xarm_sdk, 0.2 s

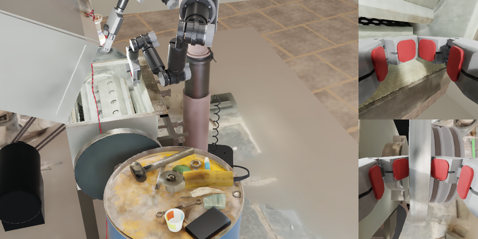R 580 -215 80, 43 16 -89, 33 -94 -1, 15. L 360 -31 28, 15 -58 -80, 32 -74 59, 0. Base. Head 24 60. Camera -88 2080 1378, 7 -79 -61, -100 -9 0
right.set_servo_cartesian([580.4, -214.7, 79.7, -179.7, -27.3, 19.1])
right.set_gripper_position(119)
left.set_servo_cartesian([360.0, -31.4, 28.2, 143.7, 4.2, 20.1])
left.set_gripper_position(0)
base.move(0.0, 0.0, 0.0)
head.move(23.9, 60.0)

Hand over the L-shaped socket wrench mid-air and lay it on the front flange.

right.set_servo_cartesian([569.9, -218.0, 77.4, -179.6, -27.8, 19.2])
right.set_gripper_position(103)
left.set_servo_cartesian([360.0, -31.4, 28.2, 143.7, 4.2, 20.0])
base.move(-0.1, 0.0, 0.0)
